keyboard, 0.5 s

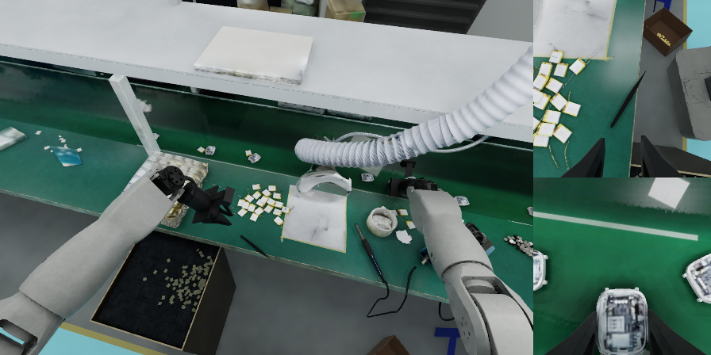R 506 840 582, 5 76 64, 100 0 -8, 38. L -105 686 357, 63 77 -9, -15 0 -99, 28. Base. Camera 860, 1 80 59, 100 -1 0

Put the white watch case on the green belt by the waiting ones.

R> f7 s2 x11
